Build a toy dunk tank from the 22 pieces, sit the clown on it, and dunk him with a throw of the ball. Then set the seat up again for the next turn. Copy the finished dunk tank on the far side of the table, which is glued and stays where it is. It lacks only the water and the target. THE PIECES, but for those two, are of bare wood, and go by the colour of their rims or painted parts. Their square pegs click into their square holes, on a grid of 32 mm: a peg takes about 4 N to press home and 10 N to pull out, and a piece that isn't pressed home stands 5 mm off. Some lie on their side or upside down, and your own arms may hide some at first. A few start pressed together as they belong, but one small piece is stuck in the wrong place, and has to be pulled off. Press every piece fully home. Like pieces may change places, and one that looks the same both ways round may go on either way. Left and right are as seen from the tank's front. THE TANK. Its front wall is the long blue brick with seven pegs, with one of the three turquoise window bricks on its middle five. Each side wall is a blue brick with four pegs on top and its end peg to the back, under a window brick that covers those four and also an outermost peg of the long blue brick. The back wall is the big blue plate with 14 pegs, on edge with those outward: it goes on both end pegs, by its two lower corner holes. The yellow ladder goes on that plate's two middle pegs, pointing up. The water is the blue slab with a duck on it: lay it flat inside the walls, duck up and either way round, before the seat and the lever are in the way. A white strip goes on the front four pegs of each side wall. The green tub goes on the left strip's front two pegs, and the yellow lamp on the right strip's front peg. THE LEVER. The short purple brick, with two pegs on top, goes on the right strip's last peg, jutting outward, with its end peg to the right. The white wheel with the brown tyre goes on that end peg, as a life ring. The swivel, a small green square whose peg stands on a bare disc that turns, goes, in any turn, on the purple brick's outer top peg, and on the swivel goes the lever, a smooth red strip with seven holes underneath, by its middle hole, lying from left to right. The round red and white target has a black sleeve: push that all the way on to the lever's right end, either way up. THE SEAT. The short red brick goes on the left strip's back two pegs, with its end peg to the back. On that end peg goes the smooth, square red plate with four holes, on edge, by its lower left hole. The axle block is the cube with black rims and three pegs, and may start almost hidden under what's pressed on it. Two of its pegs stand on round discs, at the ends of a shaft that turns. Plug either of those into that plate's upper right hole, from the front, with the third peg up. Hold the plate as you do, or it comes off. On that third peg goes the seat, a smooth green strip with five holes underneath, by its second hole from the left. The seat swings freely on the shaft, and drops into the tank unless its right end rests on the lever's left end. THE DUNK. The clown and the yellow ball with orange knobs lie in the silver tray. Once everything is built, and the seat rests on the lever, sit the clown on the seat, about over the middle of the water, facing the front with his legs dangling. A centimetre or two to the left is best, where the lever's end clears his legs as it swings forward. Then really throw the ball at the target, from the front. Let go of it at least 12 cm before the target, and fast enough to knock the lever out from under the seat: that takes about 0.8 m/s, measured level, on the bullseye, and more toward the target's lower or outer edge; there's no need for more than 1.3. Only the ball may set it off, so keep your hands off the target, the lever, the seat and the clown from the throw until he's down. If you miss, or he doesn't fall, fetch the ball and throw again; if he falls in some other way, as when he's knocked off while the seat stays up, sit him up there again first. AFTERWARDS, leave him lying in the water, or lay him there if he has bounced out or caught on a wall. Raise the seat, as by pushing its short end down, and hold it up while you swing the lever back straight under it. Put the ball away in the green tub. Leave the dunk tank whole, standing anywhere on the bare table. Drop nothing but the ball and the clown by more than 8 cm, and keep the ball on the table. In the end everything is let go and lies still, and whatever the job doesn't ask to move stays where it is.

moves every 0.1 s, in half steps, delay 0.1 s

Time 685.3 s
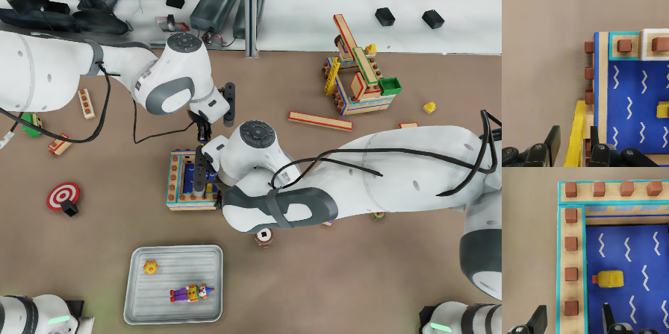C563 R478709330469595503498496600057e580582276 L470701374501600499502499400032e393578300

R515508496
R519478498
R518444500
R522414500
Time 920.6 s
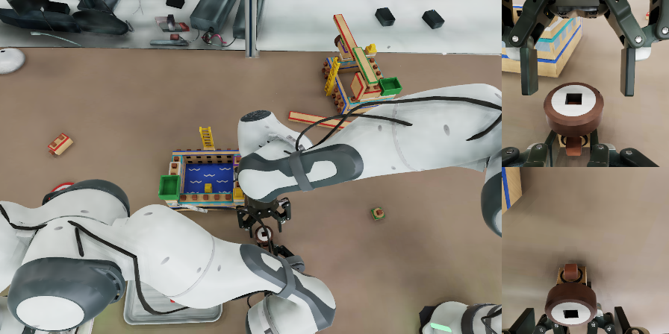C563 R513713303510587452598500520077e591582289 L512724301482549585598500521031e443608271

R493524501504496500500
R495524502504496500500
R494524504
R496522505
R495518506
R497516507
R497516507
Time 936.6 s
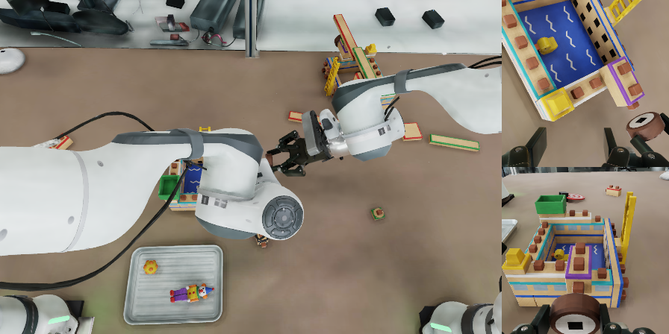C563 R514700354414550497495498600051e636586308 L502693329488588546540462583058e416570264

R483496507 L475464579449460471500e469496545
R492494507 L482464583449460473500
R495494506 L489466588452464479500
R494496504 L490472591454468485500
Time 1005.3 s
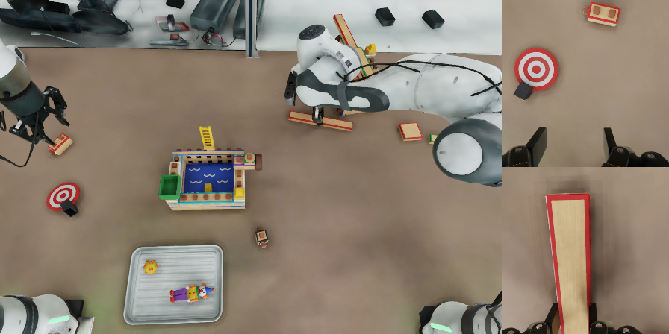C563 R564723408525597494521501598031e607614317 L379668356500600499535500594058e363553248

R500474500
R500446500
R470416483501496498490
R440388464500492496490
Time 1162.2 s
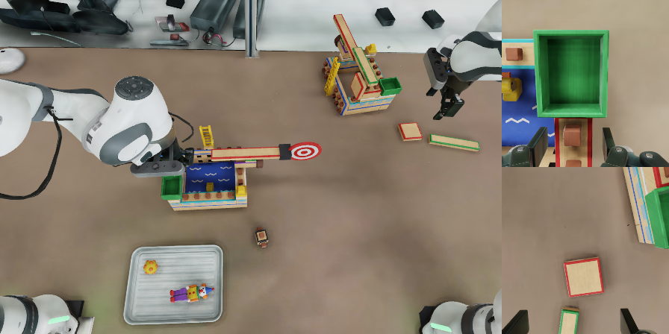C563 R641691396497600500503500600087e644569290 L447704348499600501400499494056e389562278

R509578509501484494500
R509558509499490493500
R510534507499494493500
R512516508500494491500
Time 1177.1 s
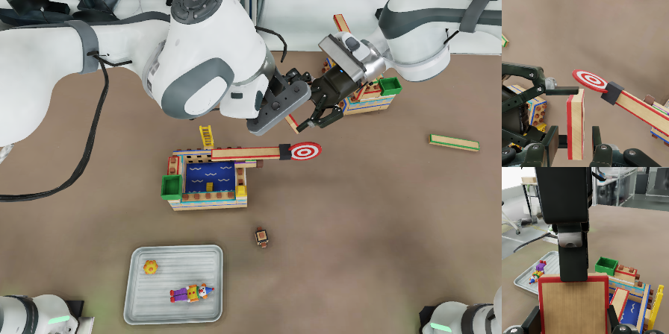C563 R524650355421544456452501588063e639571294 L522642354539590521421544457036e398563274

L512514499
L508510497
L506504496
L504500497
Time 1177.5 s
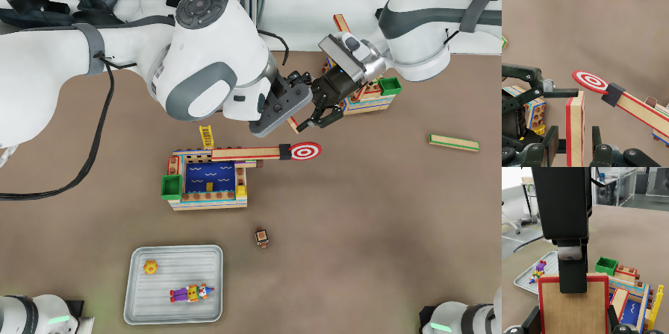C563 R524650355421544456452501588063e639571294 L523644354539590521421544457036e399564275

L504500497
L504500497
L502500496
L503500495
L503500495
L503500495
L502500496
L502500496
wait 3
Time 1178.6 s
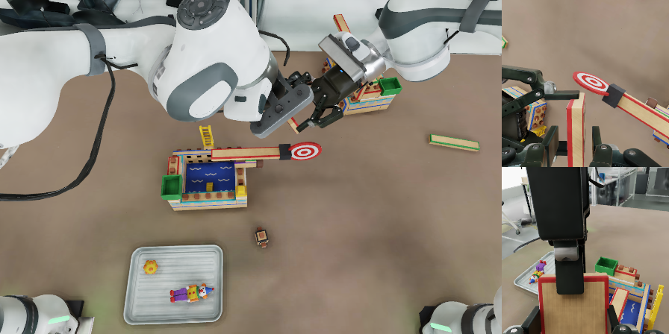C563 R524650355421544456452501588063e639571294 L523643354539590521421544457036e399564275

hold
hold
hold
hold
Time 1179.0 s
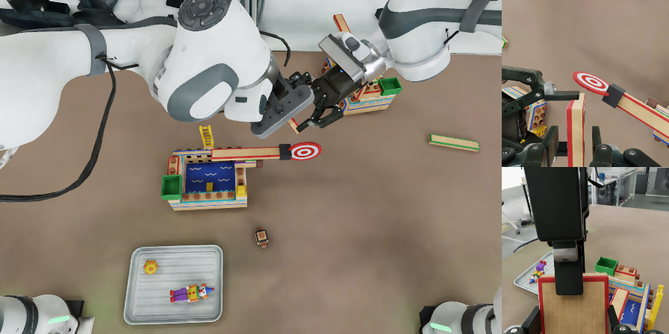C563 R524650355421544456452501588063e639571294 L523644354539590521421544457036e399564275

hold
L493486497
L488474492
L481462489
L475452483
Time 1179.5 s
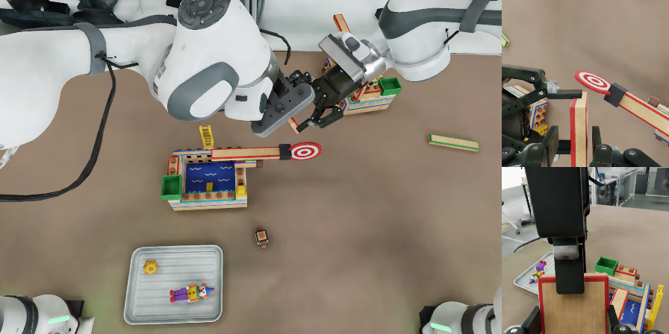C563 R524650355421544456452501588063e639571294 L524642354539589522422545457036e399564274

L467448477
L463444476
L467460477
L472476480
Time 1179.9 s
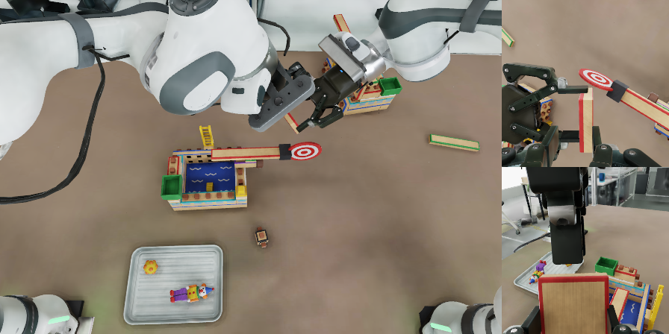C563 R524650355421544456452501588063e639571294 L522636354539589523421545458036e398563272

L475490483
L478498485
L478500485
L481500484
L481500484
L481500484
L481500484
L481500484
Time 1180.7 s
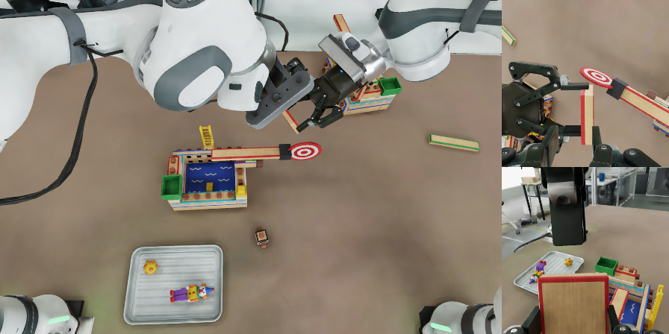C563 R524650355421544456452501588063e639571294 L521634353539589524421545458036e397562271

L481498484
L485498486
L488498488
L492500489
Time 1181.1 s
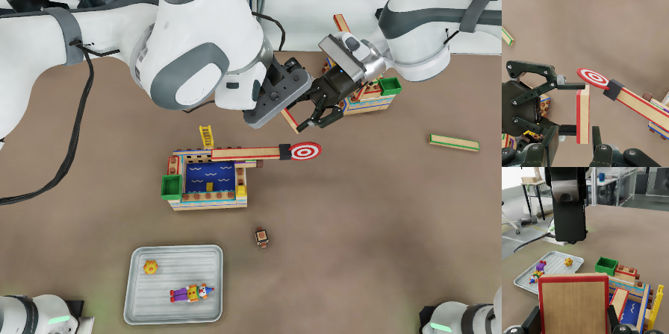C563 R524650355421544456452501588063e639571294 L520633353538590522422544456036e396561270

L494502490
L494502490
L495502491
L496500494
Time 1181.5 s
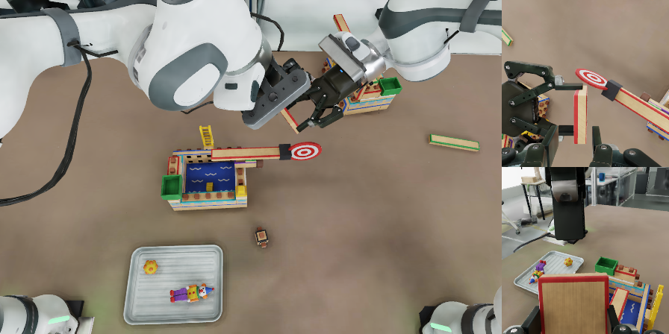C563 R524650355421544456452501588063e639571294 L519633352538590522422544456036e396561270

L496500494
L498500495
L498500495
L498500495
L498500495
L498500495
L498498495
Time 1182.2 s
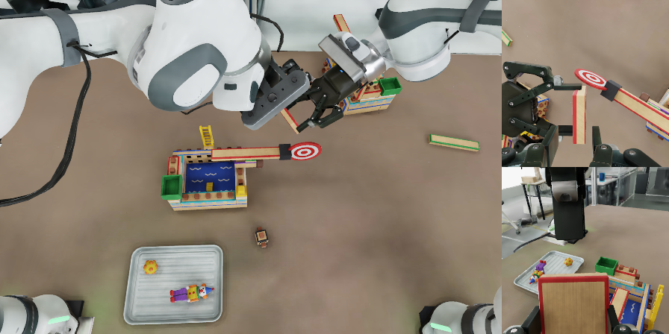C563 R524650355421544456452501588063e639571294 L519634352538590522422544456036e395561270

L499498497
hold
hold
hold
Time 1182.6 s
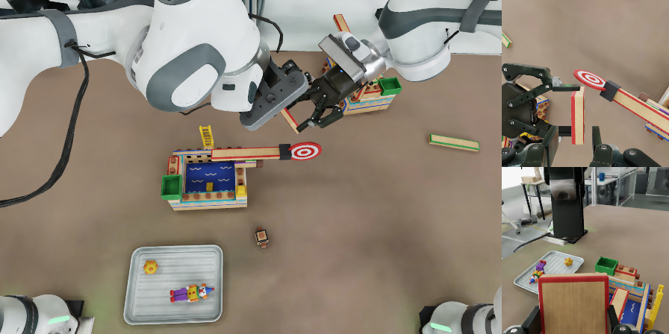C563 R524650355421544456452501588063e639571294 L519633351538590521421544457036e395561270

hold
L507522512503498499500
L512540521504498497500
L515542525
L520548527
L526548528
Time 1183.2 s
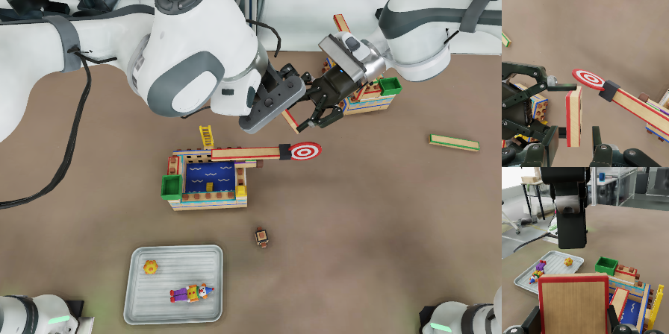C563 R524650355421544456452501588063e639571294 L518637352539590522422545457036e395561270

L531546528
L531542528
L529534527
L527528526
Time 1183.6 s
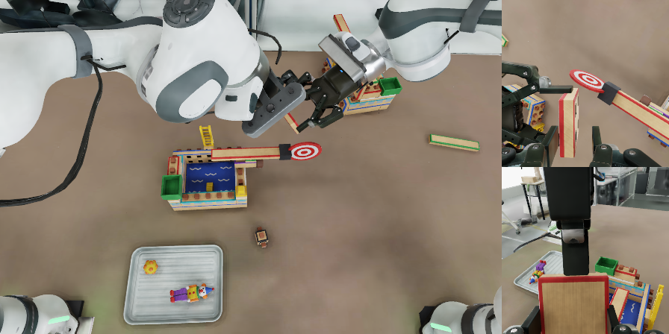C563 R524650355421544456452501588063e639571294 L520642353539589521422545456036e397562272

L527524526
L527524526
L529526527
L529526527
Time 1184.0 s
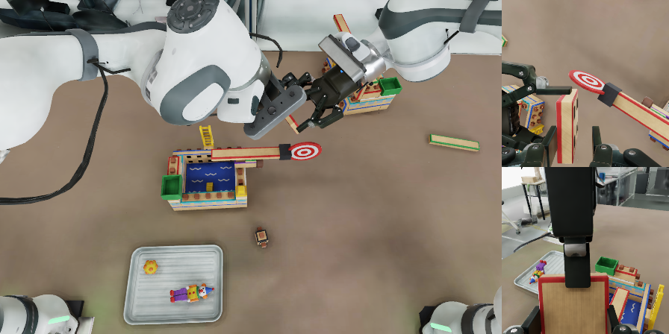C563 R524650355421544456452501588063e639571294 L521645354540589521422545456036e398563273

L528522525
L526518524
L524516523
L523514522
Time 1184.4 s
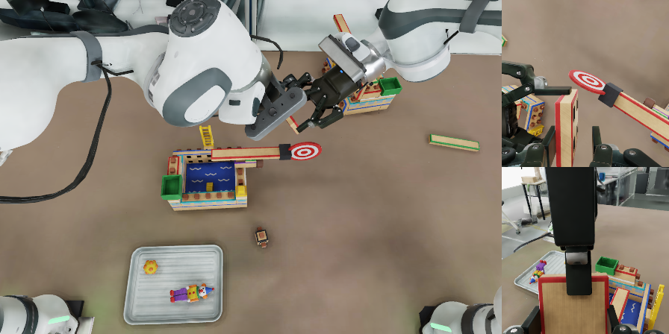C563 R524650355421544456452501588063e639571294 L521646354540589521422545456036e398563274

L523514522
L523514522
L523514522
L523514522
L524512520
L522506515
L515500510
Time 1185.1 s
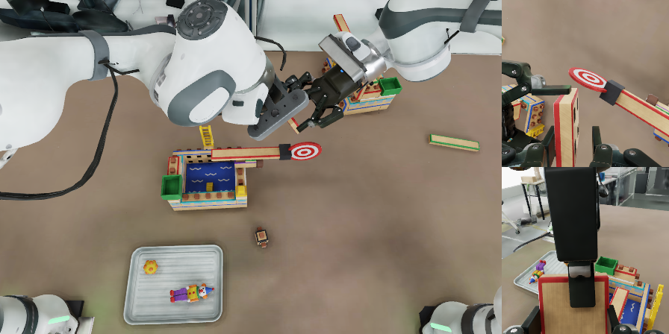C563 R524650355421544457452501588063e639571294 L523648356539589522421545458036e400565276

L508494506
L503490504
L501490503
L501490503
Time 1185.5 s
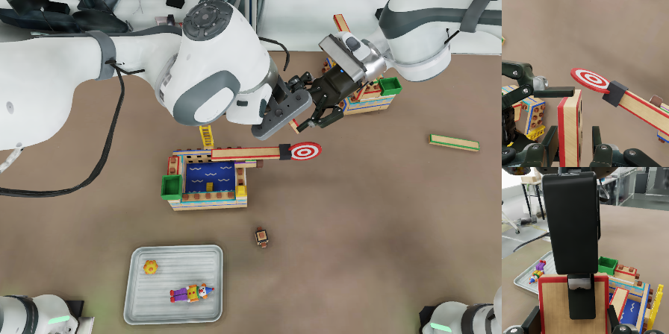C563 R524650355421544457452501588063e639571294 L524649357539589522421545458036e401566277

L501490503
L501490503
L501490503
L502492501
L500492500
L500496500
hold
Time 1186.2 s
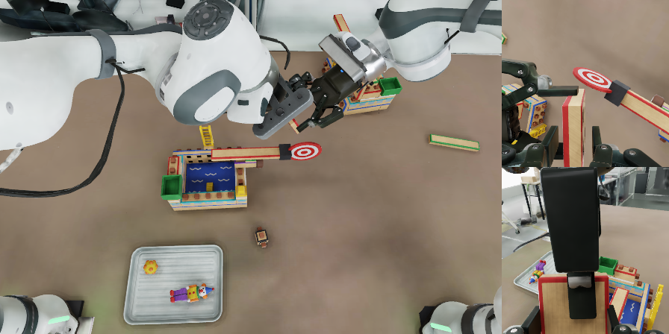C563 R524650355421544457452501588063e639571294 L524648357539589523422545457036e401566277

hold
hold
hold
hold
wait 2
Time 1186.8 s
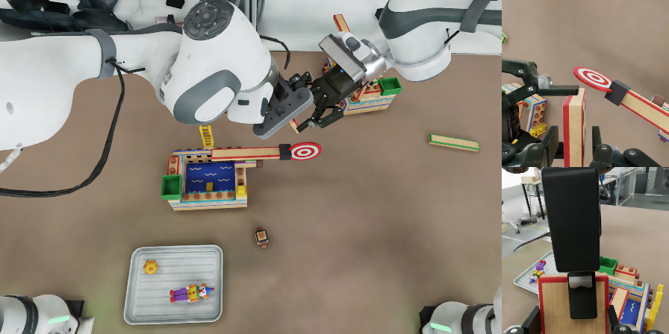C563 R524650355421544457452501588063e639571294 L524648357539589523422545457036e401566277

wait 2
L498496495
L499492493497502501500
L498490490
L497488488495502502500
L495490487495502502500
L497492488
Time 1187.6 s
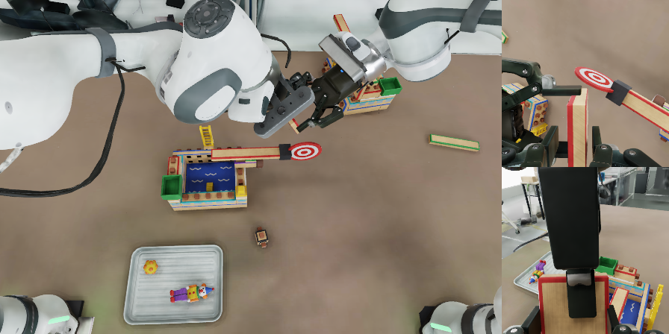C563 R524650355421544457452501588063e639571294 L525647357539589523422545457036e401566277

L497496488
L497498488
L495498487
L495498487
L495498487
L495498487
L495498487
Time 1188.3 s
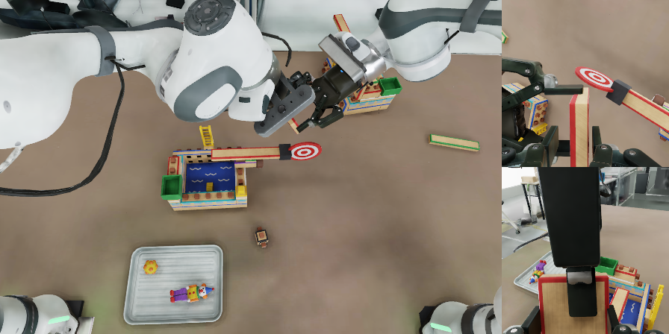C563 R524650355421544457452501588063e639571294 L525646357539589523422545457036e401566277

L497496488
L499496488
L498494490
L499496493
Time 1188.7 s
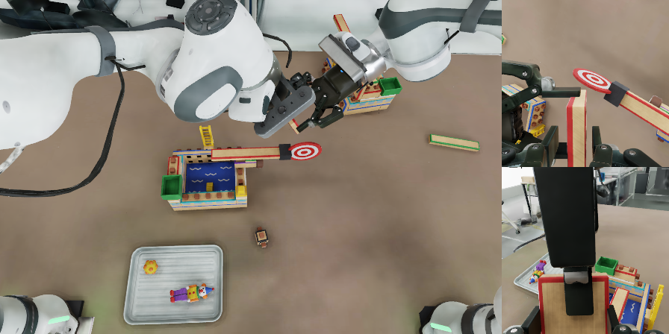C563 R524650355421544457452501588063e639571294 L524647356538590522421544457036e401566277

L498496495
L498496495
L498496495
L498496495
L497496496
L496498498
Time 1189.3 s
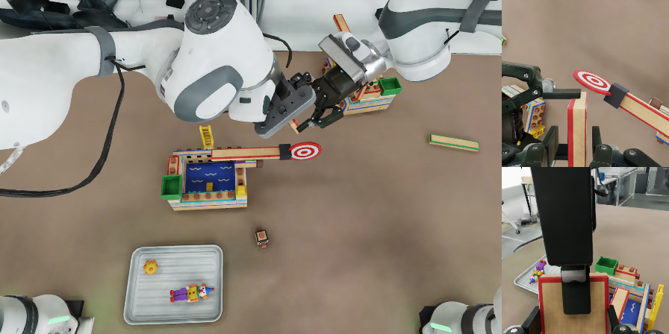C563 R524650355421544456452501588063e639571294 L525646356539590521422544456036e401566277

L496498498
L496500500
L496502500
L496502500
L496502500
L496502500
L496502500
L496502500
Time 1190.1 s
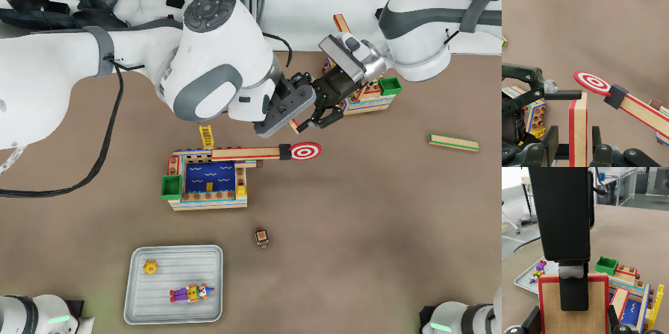C563 R524650355421544456452501588063e639571294 L525646356539590521422544456036e401566276

L497502501
L498502499
L498504499
hold
L498504499500500500464
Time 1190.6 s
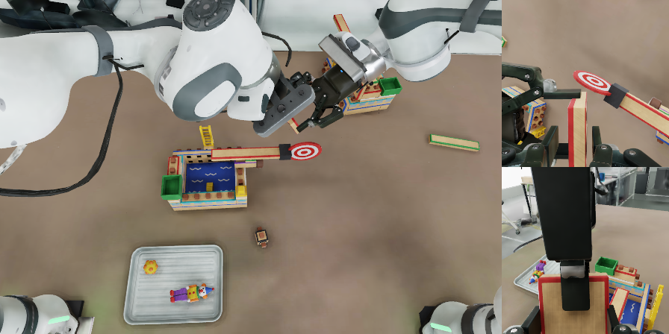C563 R524650355421544457452501588063e639571294 L524646356539590521421544457036e401566276

L498504499500500500464
L498504499500500500464
L498502499500500500478
L503500499501500498484
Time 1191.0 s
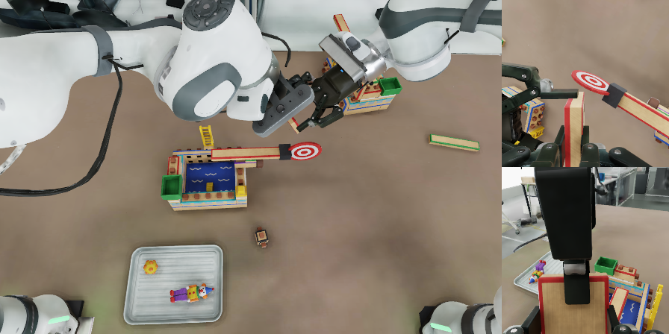C563 R524650355421544457452501588063e639571294 L524646356538590520421543456017e401566276

L503500499501500498484
L503500499501500498484
hold
hold
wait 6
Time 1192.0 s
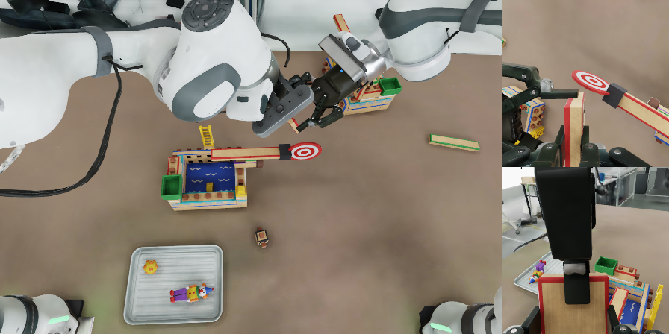C563 R524650355421544457452501588063e639571294 L524646356539590521421544456016e401565276

hold
hold
R500500500500500500522
R500500500500500500522
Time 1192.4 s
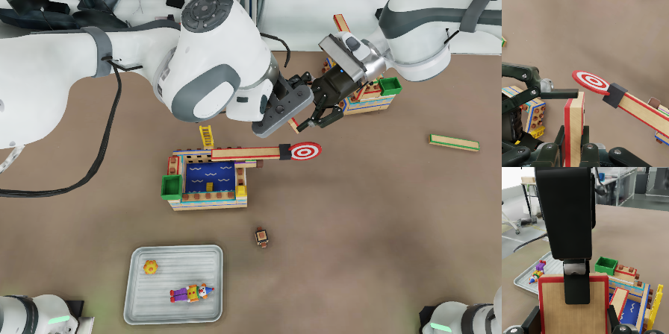C563 R524650355421544457452501588063e639571294 L524646356539590521421544457016e401565276

R500500500500500500522
R500500500500500500515
R503502504 L496504503
R505502504 L495504506
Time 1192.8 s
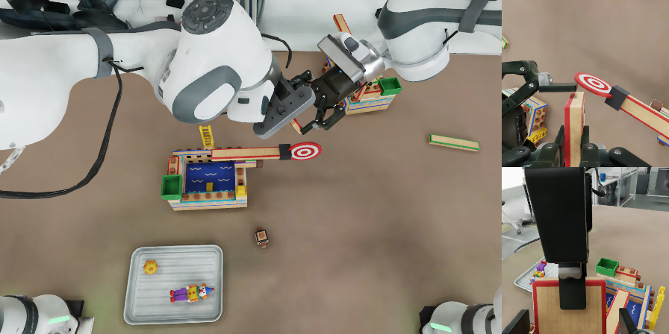C563 R524650354422544456451501587085e639571294 L525646355540589521422545457016e401565276

R505502504 L495504506
R505502504 L496502505
R505502504 L496502505
R505502504 L496502503
R505502504 L496502503
R505502504 L496502503
R505502504 L496502503
R505502504 L496502503
R519492511 L496502503
R534482521 L496502503
R553470528 L496502503
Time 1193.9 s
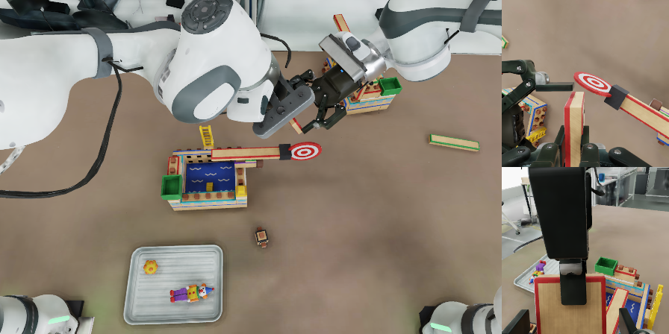C563 R525650356421544457452501588085e640571294 L525646355540589521422545457016e401565276

R568462533 L496502503
R569464531
R565466527
R551474518501496494472
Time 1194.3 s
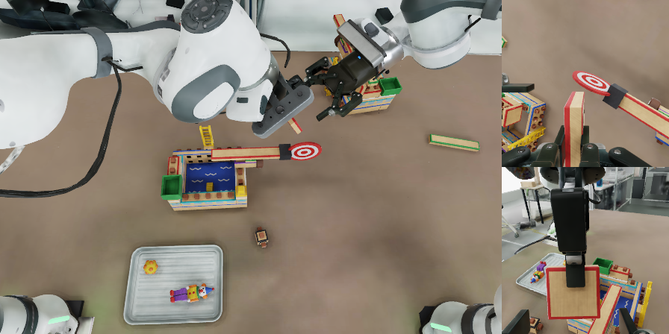C563 R534645362420542457453500588085e643571294 L524646356539590521422544456016e401565276

R537480511501496494472
R521488501501498494474
R511494496499498493491
R506500492499498493500 L480506504497496501490
